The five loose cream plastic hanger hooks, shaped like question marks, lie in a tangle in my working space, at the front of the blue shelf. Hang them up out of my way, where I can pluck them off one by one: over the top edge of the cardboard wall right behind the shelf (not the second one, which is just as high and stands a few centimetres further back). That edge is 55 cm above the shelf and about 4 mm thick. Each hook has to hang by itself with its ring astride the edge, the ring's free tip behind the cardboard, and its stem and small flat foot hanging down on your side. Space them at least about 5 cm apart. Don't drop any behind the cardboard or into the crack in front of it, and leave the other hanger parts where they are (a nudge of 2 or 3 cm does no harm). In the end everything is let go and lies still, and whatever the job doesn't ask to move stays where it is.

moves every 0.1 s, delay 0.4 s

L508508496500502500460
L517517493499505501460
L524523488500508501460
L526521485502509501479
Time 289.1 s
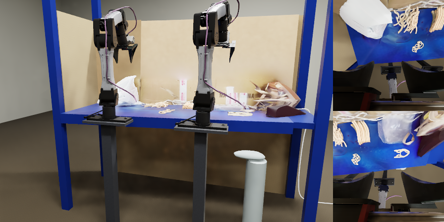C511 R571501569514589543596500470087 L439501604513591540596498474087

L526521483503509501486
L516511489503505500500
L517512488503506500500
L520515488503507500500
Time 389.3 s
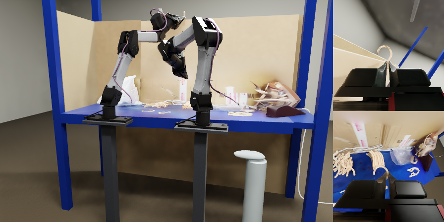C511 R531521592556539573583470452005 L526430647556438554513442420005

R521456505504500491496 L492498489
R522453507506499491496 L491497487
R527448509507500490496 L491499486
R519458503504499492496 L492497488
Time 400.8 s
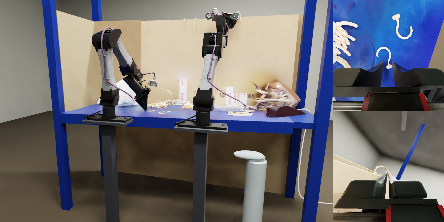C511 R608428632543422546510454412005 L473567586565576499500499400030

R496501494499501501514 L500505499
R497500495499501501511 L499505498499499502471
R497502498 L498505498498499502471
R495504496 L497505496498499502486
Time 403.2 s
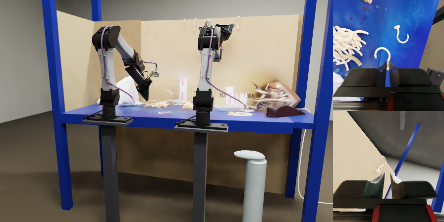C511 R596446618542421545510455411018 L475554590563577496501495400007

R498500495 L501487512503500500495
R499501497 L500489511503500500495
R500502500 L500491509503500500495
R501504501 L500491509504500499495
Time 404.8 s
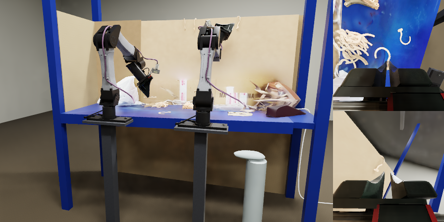C511 R596446617543422545509454412018 L475549594564577498501497400006

L499498502
L499498501
L499498501
L499498501
L499498501
L499498501
L500498501
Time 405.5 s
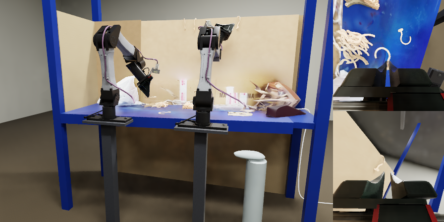C511 R596446617543422546509453412018 L475549594564577499501498400006

L500498501
L500498501
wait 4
R498505495497497501512 L502487500500499495495
R496509490493494501512 L503476500499497491495
R492511486491491500507 L509463501500496485495
R490510485491488500500 L516454500500495481495
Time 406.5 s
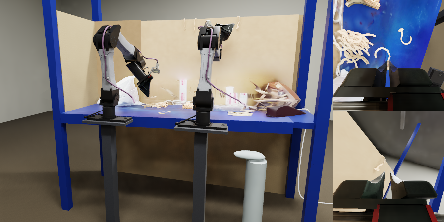C511 R596446617543422546509453412018 L475549595563577499501498400006

R490511487490487499500 L519452498498495480495
R491514491490487500500 L522453497496495480495
R490516494490486500500 L524454497495495480495
R488518496489486500500 L526453497495495479495
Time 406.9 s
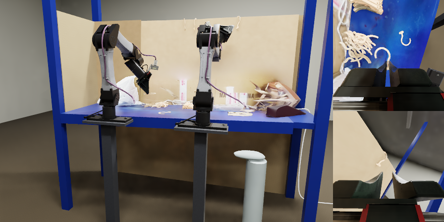C511 R594451614543429555514445418029 L475543596568573502504500400006

R492512498493489500500 L520464495495496484495
R491511499493489500500 L520465494493497484495
R490516500491488500500 L522463496494497484495
R488521500489487500500 L526456497494496482495
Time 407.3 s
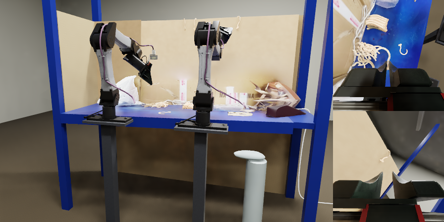C511 R590456609537437569523435428029 L481529598579560508509500400006

R490514500493490500500 L522464493494498485495
R489514501492489500500 L521464492492498485495
R488519502490489501500 L522463494492498485495
R486522501489488501500 L524459495492497483495
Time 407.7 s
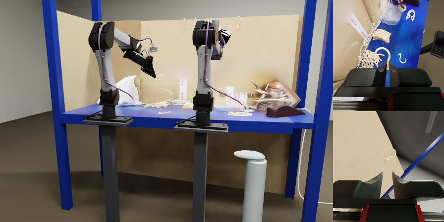C511 R587460608530445578531428438029 L486519601587548513515499401006

R489514501492490501500 L518467493492498487495
R488515501492490501500 L516468493490498487495
R487519501490489501500 L517465497492498486495
R484524501488488501500 L520459499492498484495
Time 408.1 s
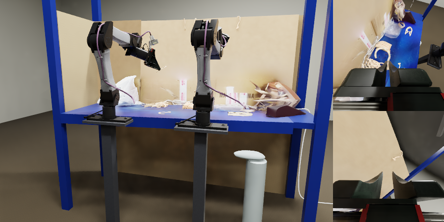C511 R582466607521456587537421451029 L493505604593532518519498402006

R489517502492491501500 L515470496491499488495
R487516502492490501500 L513471499491498488495
R485521503490489502500 L513468504492497486495
R481525502488488502500 L515462508492496484495
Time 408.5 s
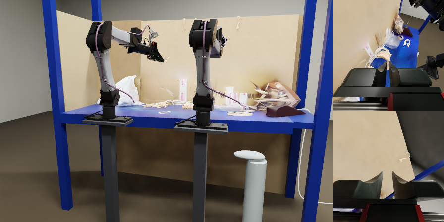C511 R578471606514465593541417462029 L497496605596520521522495403006

R486517502492491501500 L512477506490497489495
R485517502492490501500 L510480510488497489495
R482521502490489501500 L510476514490496487495
R478525502488488501500 L510467517491495485495
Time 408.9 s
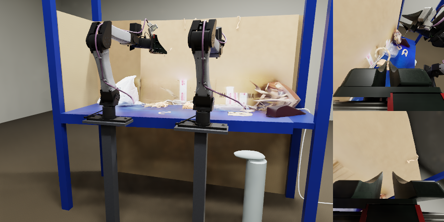C511 R573476606505475597545414476029 L501483606597504522523492403006

R476524501488487500500 L508465519490494484495
R473524501488486500500 L507464521490494483495
R472523501488486500500 L506466523490494483495
R470521501488486499500 L504466526490495482495
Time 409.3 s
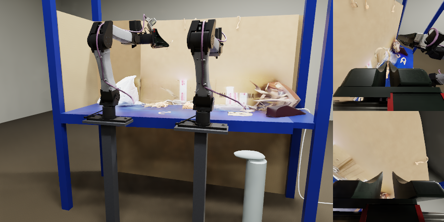C511 R568483605498486599548413489029 L503473610596492525524487404006

R470519501489485499500 L502466527491495482495
R471514501491486499500 L500467529490494482495
R471510500492486499500 L499468531490494482495
R470508499492485499500 L497467533491494481495
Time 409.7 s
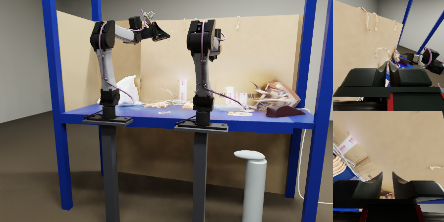C511 R561492604486503599550414510029 L504459615592476530526482405006

R471505500493486499500 L496468534492494481495
R471504500493486500500 L495470537492494480495
R471506500492485500500 L495470539492493480495
R472507500492486500500 L496473539492494480495
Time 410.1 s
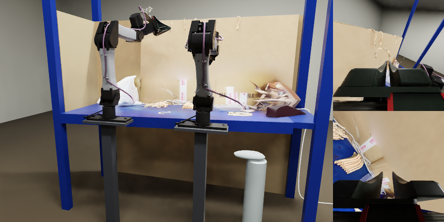C511 R552504602474520595549418531029 L505447622585461535526475407006

R470511500491485500500 L497476537493494481495
R467516499489484501500 L499479535494495482495
R473511501492486501500 L500486528494496486495
R472511501492486502500 L501492523494497489495
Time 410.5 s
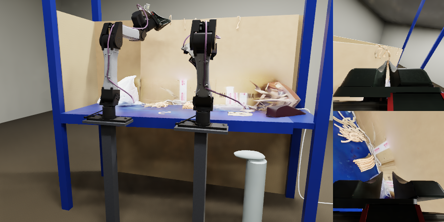C511 R543510599462532587545424547029 L504435632575448540526468409006

R470514499490485502500 L502494518495498490495
R473511500491487502500 L503497514496499492495
R472513499491486502500 L504502511496500494495
R470514497490485503500 L505505508496500496495
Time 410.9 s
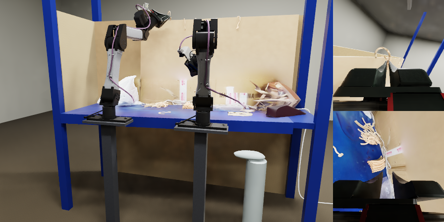C511 R534519595451545574537434565029 L503427642563438546527462411006

R474511499491487503500 L506504505497501497495
R473513499490487503500 L506504504498501497495
R471515497489485503500 L506505504498501498495
R475512499491487504500 L506506505497501498495
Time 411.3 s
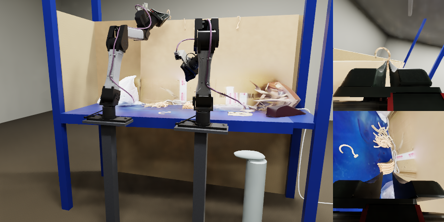C511 R526525592443554562530443577029 L502426644560436548527460412006

R475515499490487504500 L506506505497501498495
R472516497488485504500 L506506505497501498495
R476511500491488504500 L506506505497501498495
R476514500491487505500 L506506505497502498495
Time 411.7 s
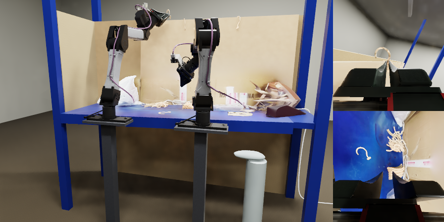C511 R519533588436562545520457588029 L502425644559435548527460412006

R475516498488486505500 L505506504498501498495
R472523497484483506500 L503504503
R473525498484483506500 L502502501
R480514504491487506500 L502502501
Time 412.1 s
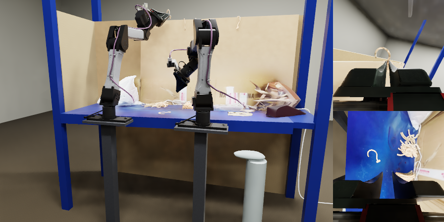C511 R512540584431568527509471595029 L502425644559435548527459413006

R483512506493488506500 L502502502
R485511507493489507500 L502502501
R485514507491489507500 L502502501
R486515507495492506500 L502503501
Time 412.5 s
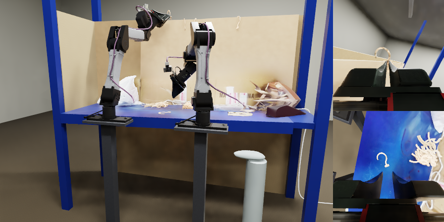C511 R506549580429570502494491599029 L503426645558435549526458413006

R487511509500495506500 L502503501
R489508509501498505500 L502503501
R490509508500499505500 L502503501
R491512506499500505500 L502503501
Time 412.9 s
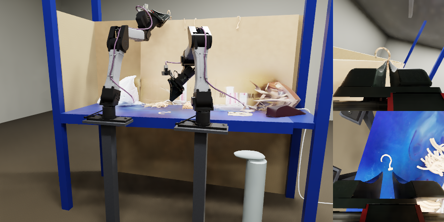C511 R504554578428568486484503599029 L503426645558435549526458413006

R491514504498500505500 L502503502
R491515500496500505500 L502504503
R492514498495500504500 L501504503
R493512499495500504500 L501503502
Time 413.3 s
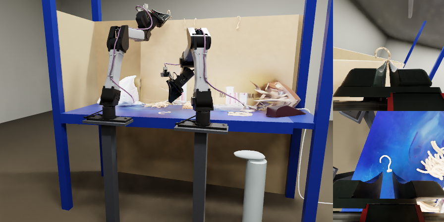C511 R502555580428568486481500598029 L503426645558435548526458413006

R493509500496501504500 L501502501
R494509500496501504500 L501502501
R494508500496501504500 L501502501
R494508499496501504500 L501502501
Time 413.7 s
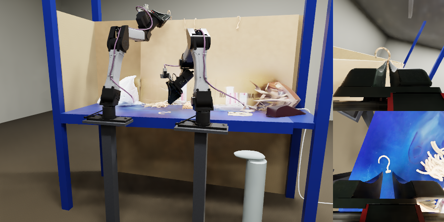C511 R502557580428568486480500598029 L503426645558435549526458413006

R494508500496501504500 L500502501
R494508500496501504500 L500502501
R494507500496501504500 L500502501
R494507500496501504500 L500502501
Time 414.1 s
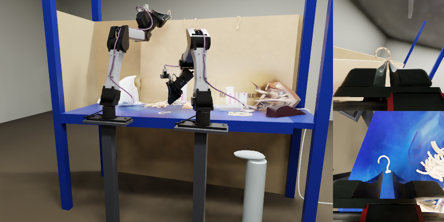C511 R502558580428568486480499598029 L503426645558435549525458413006

R494507500496501504500 L500502501
R494507500496501504500 L500502501
R494507500496501504500 L500502501
R495506499496501503500 L500502501
R496504499497500502500 L500502501
R497501500 L500502501
R498501500 L500502501
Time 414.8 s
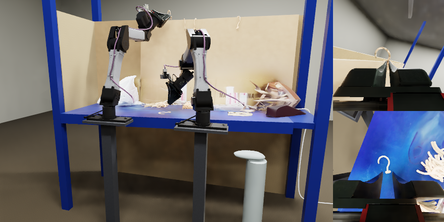C511 R501558580427567486480500598029 L503426645558435549525458413006

L501502501
L500502501
L500502501
R498506500 L500505508497502504495
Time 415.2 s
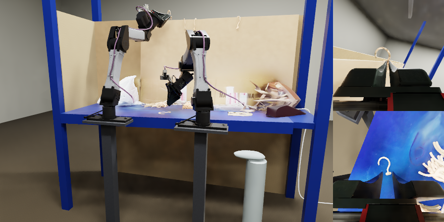C511 R500559580426565484481502598029 L503426645558435549525458413006

R497512500 L500507513496503508495
R496517498499500501500 L501505515495504510495
R496519496 L498497511498504509495
R497516496 L499493506501503506495
R497513497 L500490503504503504495
R498509498 L498492496505502502495
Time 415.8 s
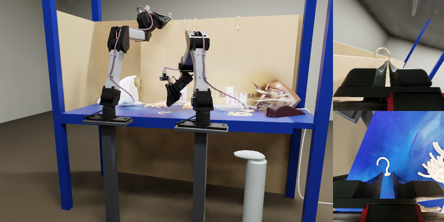C511 R499562580426565484480501598029 L504430650562442553527453416006

R498508498 L494495490505502501495
R498506498 L493503489504501501495
R499506498 L494513492
R499506498 L493511489
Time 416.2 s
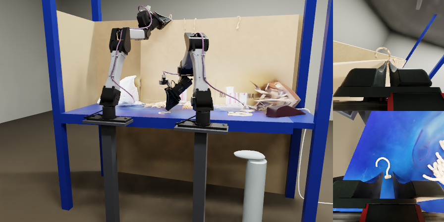C511 R499566580425565484480501598029 L505430653565445552527452416006

R499506498 L491503485504500500495
R499506498 L492503487
R499506498 L493502489
R500505498499501499470 L494500492501500502514
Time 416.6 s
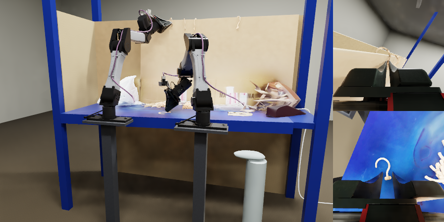C511 R498568580425564484480501598029 L506436653566445551526453416006

R501504498499501498470 L495499494500500502513
R503504496498501498488 L495498495501500502510
R503504497498500498495 L495495493
R503504497499500498495 L492495491
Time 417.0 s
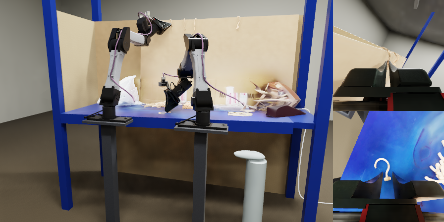C511 R497569580424564485480500598021 L505438651565443550526455414007

R503504498499500498495 L489497489
R503493497 L481498483
R502482496 L474497475504500501500
R504471499 L468496466504501500500
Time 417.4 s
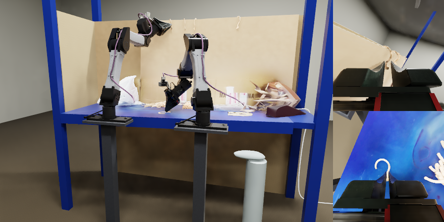C511 R497569580424563485481500598006 L505440651566444551526454415019

R506461507504500498495 L466497460504501499500
R505462514508500499495 L474496467504501500500
R515463518510500500495 L477498469503501500540
R523467517508499499495 L479500470503502500540
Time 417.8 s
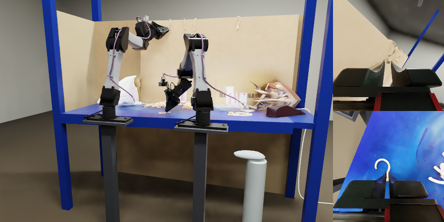C511 R498568577425563481481507598006 L501446650566446552527452416019

R524472518509499499495 L481500473502501500540
R523476520510499499495 L483495472503501500530
R521482515508499499495 L486493471503501501523
R520484514508499499495 L487492473503501501508
